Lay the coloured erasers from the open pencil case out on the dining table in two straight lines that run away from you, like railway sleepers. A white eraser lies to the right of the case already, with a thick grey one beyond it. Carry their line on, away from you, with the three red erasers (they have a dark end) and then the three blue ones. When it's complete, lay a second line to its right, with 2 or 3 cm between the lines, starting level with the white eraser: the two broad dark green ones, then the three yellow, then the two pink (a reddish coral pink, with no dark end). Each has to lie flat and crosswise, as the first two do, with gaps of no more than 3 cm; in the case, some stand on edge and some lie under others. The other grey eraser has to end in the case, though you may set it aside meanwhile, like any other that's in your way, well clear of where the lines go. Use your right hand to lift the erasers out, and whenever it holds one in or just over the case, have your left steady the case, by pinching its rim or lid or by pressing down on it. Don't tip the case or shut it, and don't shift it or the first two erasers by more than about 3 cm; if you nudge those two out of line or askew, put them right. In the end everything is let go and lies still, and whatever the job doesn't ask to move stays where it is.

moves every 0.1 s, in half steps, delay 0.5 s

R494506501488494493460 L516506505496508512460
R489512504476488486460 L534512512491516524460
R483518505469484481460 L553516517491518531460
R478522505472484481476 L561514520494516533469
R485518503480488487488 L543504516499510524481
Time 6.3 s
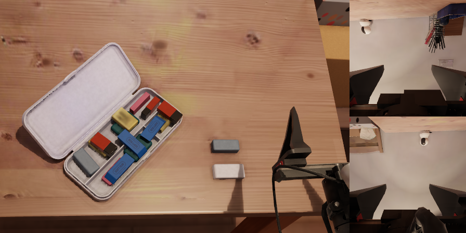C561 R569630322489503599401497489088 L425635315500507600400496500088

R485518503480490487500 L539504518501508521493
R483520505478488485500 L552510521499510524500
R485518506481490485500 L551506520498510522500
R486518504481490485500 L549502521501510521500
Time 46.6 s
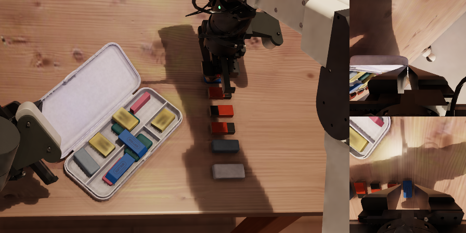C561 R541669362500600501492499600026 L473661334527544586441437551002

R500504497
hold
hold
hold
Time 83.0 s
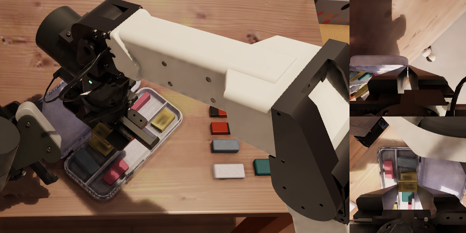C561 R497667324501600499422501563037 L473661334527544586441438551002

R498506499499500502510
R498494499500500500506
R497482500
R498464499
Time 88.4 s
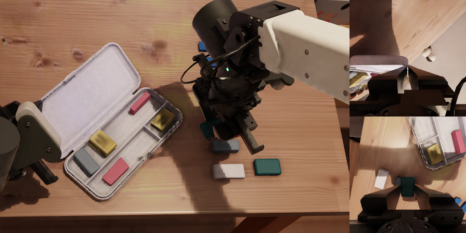C561 R544667331500600499459501591027 L473661334527544586441438551002

R537516501503524500490
R529522502504528501490
R519526502502522501490
R508524506502510501490
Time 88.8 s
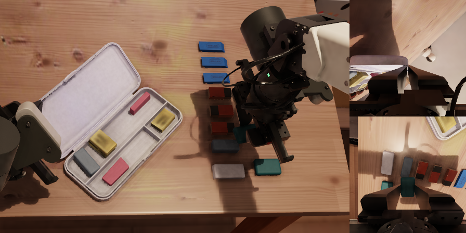C561 R558669330500600498476502597027 L473661334527544586441438551002

R499520504
R500516503
R500508503503502500514
R499502502503502500509
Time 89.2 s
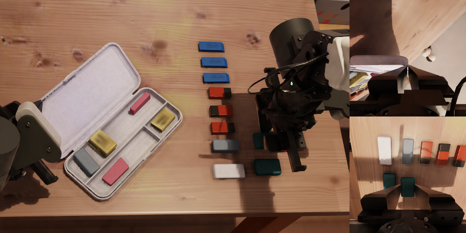C561 R564673330500600499491501600027 L473661334527544586441438551002

R499490502502502501505
R499480502
R499462502
R500448500
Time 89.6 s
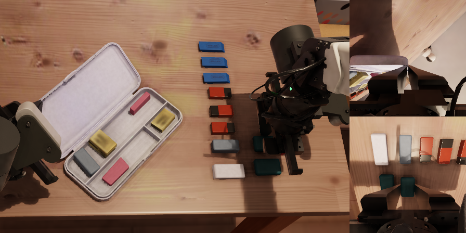C561 R564676330500600499492501600033 L473661334527544586441438551002

R500464497
R501486496
R501498496
hold
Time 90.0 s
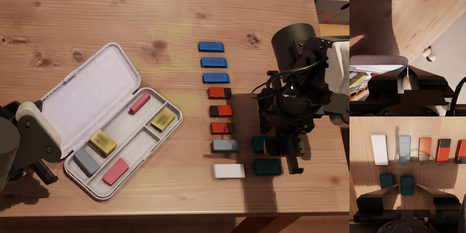C561 R564673331499600500492500600036 L473661334527544586441438551002

hold
hold
R476494501500488500514
R452488506501478498514
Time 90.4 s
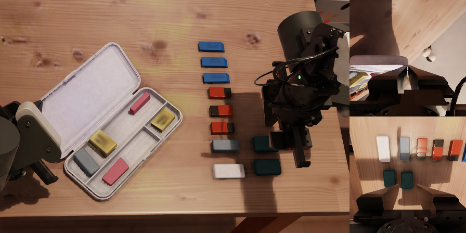C561 R564668330499600500492500600036 L473661334527544586441438551002

R431490507501474498508
R428494504498474499500
R436496503498480499500
R435498505500482497500
R429498505500480497500
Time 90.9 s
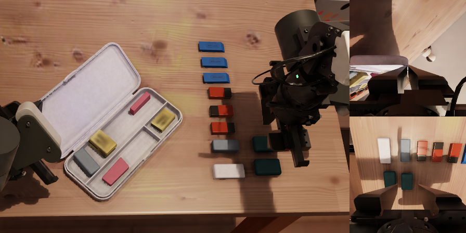C561 R558667331499600500484500599049 L473661334527544586441438551002

R438498504501482498500
R443498504501482498500
R448500505500482497500
R451502504500484497500
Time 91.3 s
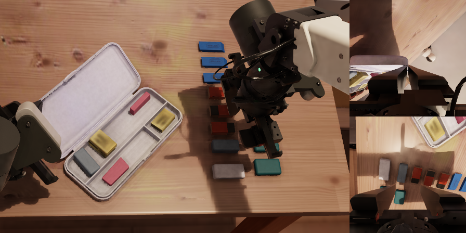C561 R545666332499600499470500595049 L473661334527544586441438551002

R468500502500488497500
R462484503500476497500
R451470504500464497500
R464478500501472498500
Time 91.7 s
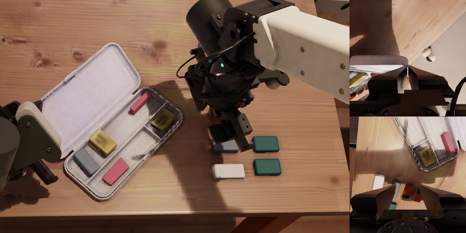C561 R533665333499600500459500591049 L473661334527544586441438551002

R491496495500486497500
R502504497
R503502500
hold
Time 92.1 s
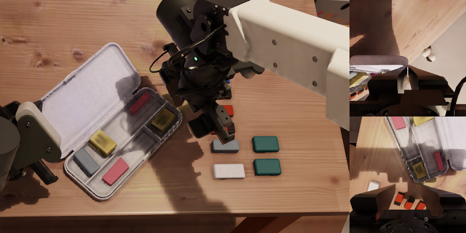C561 R524662334498600500446499584049 L473661334527544586441438551002

hold
R479504494501490498500
R456504485501482498500
R433504478500480500500
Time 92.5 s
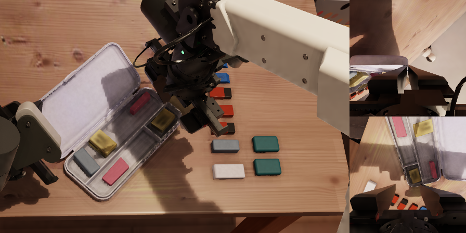C561 R524661334499600499443500582049 L473661334527544586441438551002

R429506477500484500500
R430508475500486500500
R432512477501486498500
R431514478501486498500
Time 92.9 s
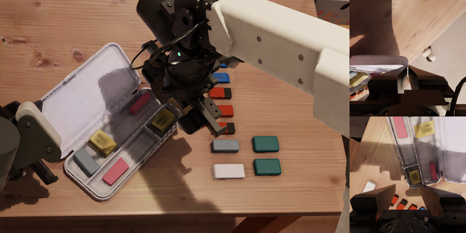C561 R520662332500600499439500579049 L473661334527544586441438551002

R445514482500490500500
R463518486498488499500
R471522492500484500500
R482524494500486500500
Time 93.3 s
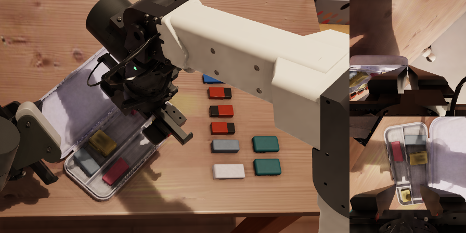C561 R506663327500600500429500571049 L473661334527544586441438551002

R490520500502494501500
R496518502
R496518502
R496516502
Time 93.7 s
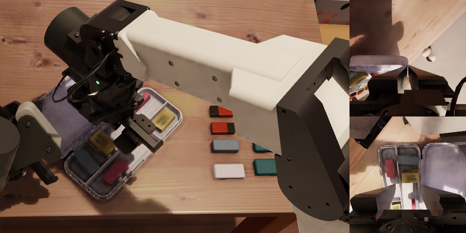C561 R498668324501600499423501564049 L473661334527544586441438551002

R499516502
R499510502500500500479
R499504502500500500479
R499500502500500500488
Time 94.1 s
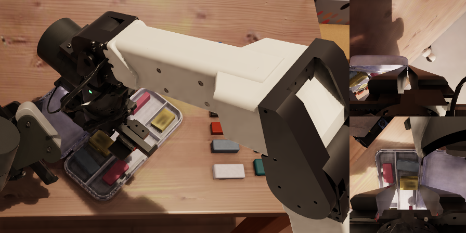C561 R497670324501600499422501562049 L473661334527544586441438551002

R499498502500500500492
R499488502500500500492
R499480502500500500492
R500464500
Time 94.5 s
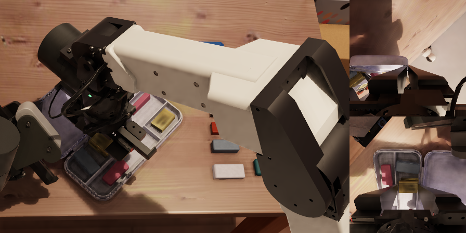C561 R497672324501600499422501562037 L473661334527544586441438551002

R500450500
R500464500
R501484498
hold
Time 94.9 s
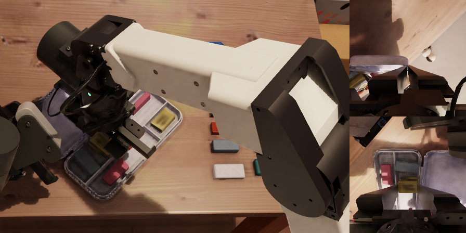C561 R497670324501600499422501562037 L473661334527544586441438551002

hold
hold
hold
R518494504502488501490
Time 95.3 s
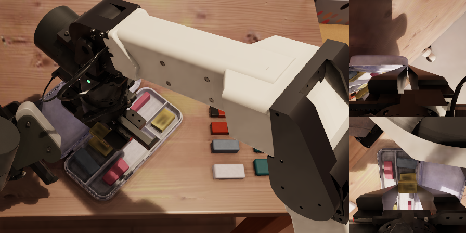C561 R497665324501600499422501562037 L473661334527544586441438551002

R537492508502478501490
R560494517502474501490
R571498523500476500490
R561498520500480500490
R561500520502478501490
R565502518502478501490
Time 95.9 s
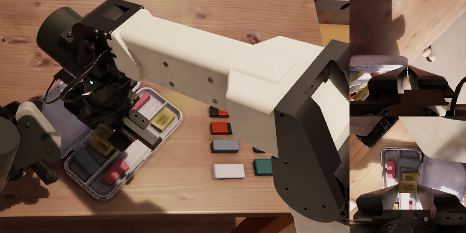C561 R502664325501600499417501556036 L473661334527544586441438551002

R568502520502478501490
R568504520502478501490
R569504522503478502490
R568504520503478502490
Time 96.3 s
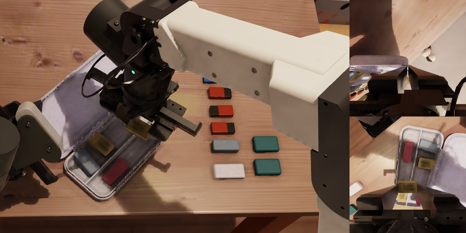C561 R513663327502600499411502546036 L473661334527544586441438551002

R567504522502478501490
R569506522502476501490
R568508520502478501490
R568508520503478502490
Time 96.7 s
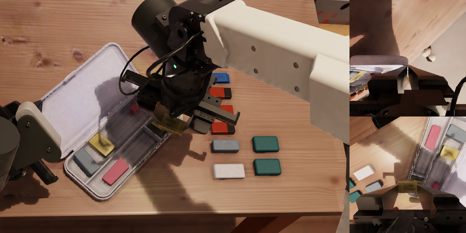C561 R527664330502600498406502535036 L473661334527544586441438551002

R568510520503476502490
R567510522503478502490
R564512522502476501490
R567516522502474501490
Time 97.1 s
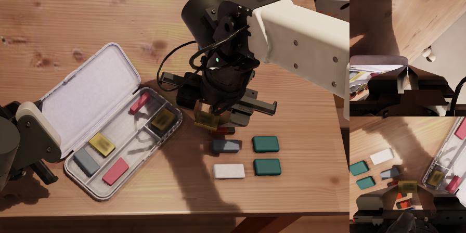C561 R541665333502600498403502524036 L473661334527544586441438551002

R550514517502478501490
R536520513502476501490
R527526511503472502490
R518530509502480504490
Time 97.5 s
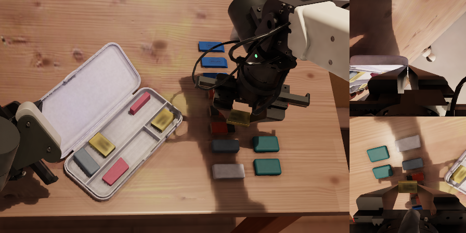C561 R554667337502600499401502511036 L473661334527544586441438551002

R507528508502490504490
R497522508
R495518506
R496508505503500502514
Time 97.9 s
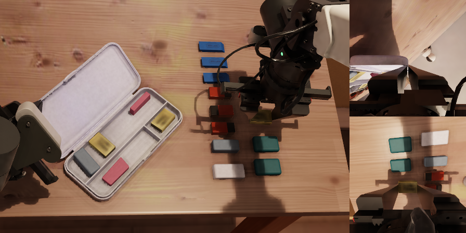C561 R563671338503600499400503495036 L473661334527544586441438551002

R495502503502500504510
R495492503502500504506
R495482503
R495462503
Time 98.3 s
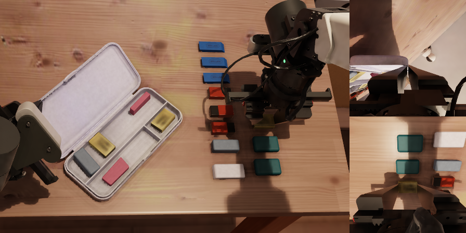C561 R564675339503600499400502492036 L473661334527544586441438551002

R496448502
R494464501
R496486499
R496500499
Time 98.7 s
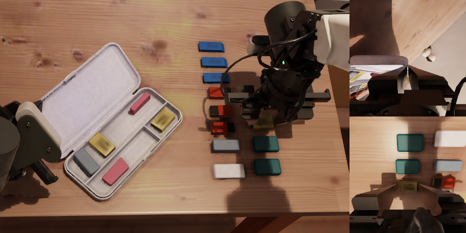C561 R564674339503600499400502492046 L473661334527544586441438551002

R494500501
R494500501
R493500502
R496500502
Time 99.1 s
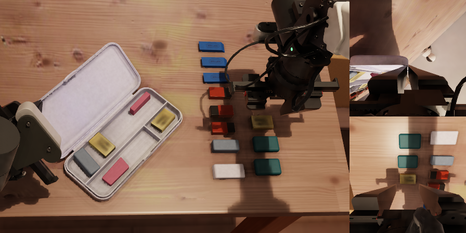C561 R564668339502600500400502492046 L473661334527544586441438551002

hold
hold
hold
hold
R477496497506488502490
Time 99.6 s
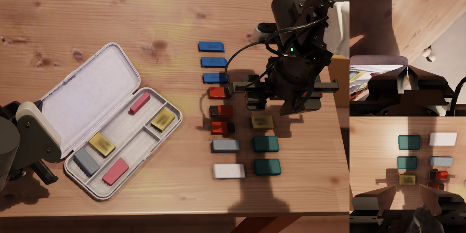C561 R564668339502600500400501492046 L473661334527544586441438551002

R454492494511478506490
R431492491512472507494
R423496491512476507500
R433498491511480506500
R433498491511482506500
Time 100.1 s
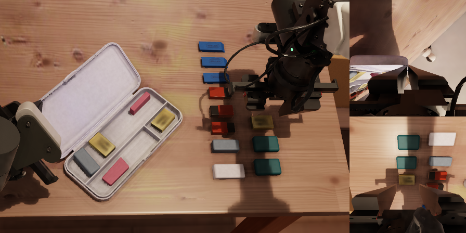C561 R561667338500600502401501488039 L473661334527544586441438551002

R428498491512480504500
R432500492512482504500
R438500494511484506500
R445500495509484505500
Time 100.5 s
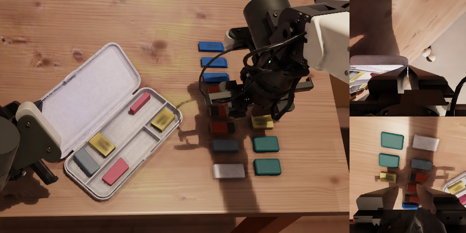C561 R550667336496600508404498473036 L473661334527544586441438551002

R448500495509484505500
R464500497508490503500
R458484495512482504500
R447468493517470508500
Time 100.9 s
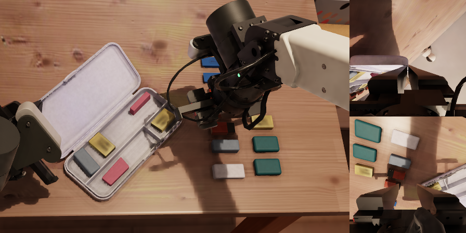C561 R536667334491599514408497460036 L473661334527544586441438551002

R460474496513476506500
R483490502506490502500
hold
hold
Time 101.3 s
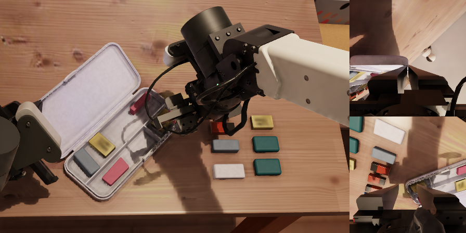C561 R528665332486597518414497450036 L473661334527544586441438551002

hold
R481502495504492501500
R465502490508486503500
R444504484509484505500
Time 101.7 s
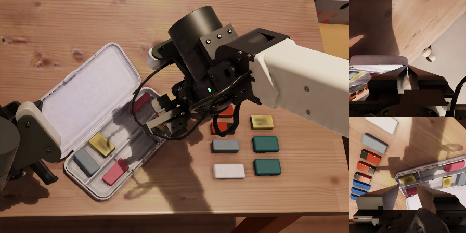C561 R525663332483596521417497444036 L473661334527544586441438551002

R432506482509484505500
R451506487508490503500
R450506489508492503500
R442508487508492503500
R446508485505492504500
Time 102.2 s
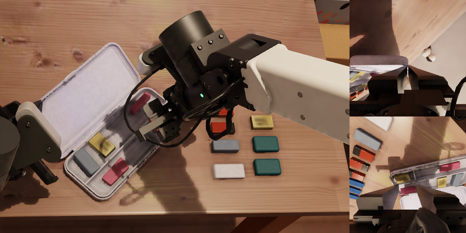C561 R519663330479595522422498438036 L473661334527544586441438551002

R450510489508492503500
R445514489509490505500
R452520490509486505500
R468520498511486506500
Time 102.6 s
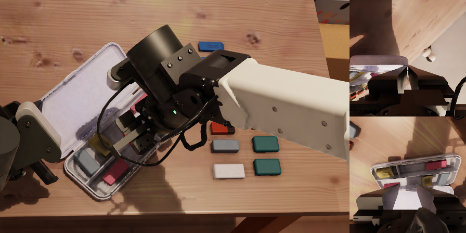C561 R508665326475594524428499430036 L473661334527544586441438551002

R486522502508490503500
R494524501504496501500
R496524502
R499526502
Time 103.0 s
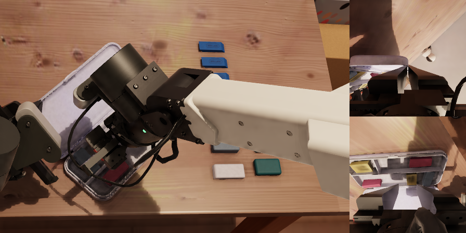C561 R499668323471592525434500425036 L473661334527544586441438551002

R499522502
R500516503
R500508503502500501478
R500502503502500501478
